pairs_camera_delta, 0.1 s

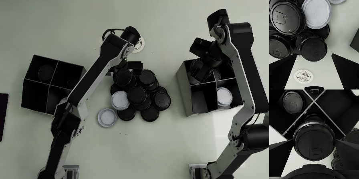R 249 -81 718, 0 23 97, -56 80 -19, 81. L -54 -64 785, -1 24 97, -100 0 -1, 87. Camera 856, 1 -23 -97

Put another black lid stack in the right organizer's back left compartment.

R: position x=+2 y=+5 z=+19 rotation rx=+0.1 ry=+0.0 rz=+0.0 grip=-11 | L: position x=+1 y=+4 z=+13 rotation rx=+0.0 ry=+0.1 rz=+0.5 grip=+1
